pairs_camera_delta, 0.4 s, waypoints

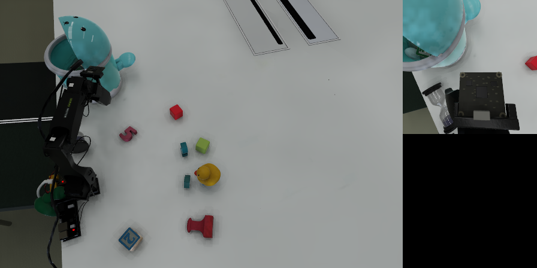R -222 -76 511, -2 12 99, 99 17 0, 41. Camera 523, 6 -47 -88

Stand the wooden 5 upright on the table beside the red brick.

position x=+34 y=+31 z=+27 rotation rx=-22.5 ry=+2.0 rz=+14.4 grip=+1
